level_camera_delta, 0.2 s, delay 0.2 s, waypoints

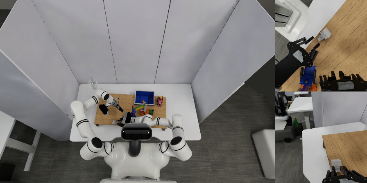R -136 1363 449, -72 68 16, 20 -1 98, 25. L -124 1306 554, 28 96 9, -63 12 77, 18. Camera 1510, 2 87 48, 100 -2 0

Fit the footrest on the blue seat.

R508507501499501499501 L500500500
